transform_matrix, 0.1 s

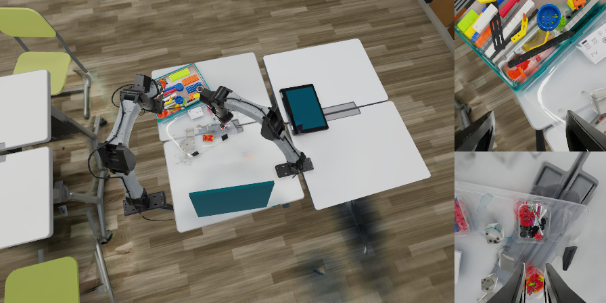R 321 -84 110, 5 -7 -100, -88 -47 -1, 19. L 428 230 182, 31 -15 -94, -47 -88 -2, 64. Camera -166 31 1160, 28 -9 -96, -23 -97 2
right matrix: 0.467 -0.883 0.051 0.321 -0.880 -0.469 -0.067 -0.084 0.083 -0.013 -0.996 0.110; gripper: 0.019
left matrix: 0.826 -0.474 0.305 0.428 -0.452 -0.880 -0.145 0.230 0.338 -0.018 -0.941 0.182; gripper: 0.064

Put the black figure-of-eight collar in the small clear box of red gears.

right matrix: 0.465 -0.883 0.056 0.323 -0.881 -0.468 -0.070 -0.083 0.088 -0.017 -0.996 0.110; gripper: 0.018
left gripper: 0.066
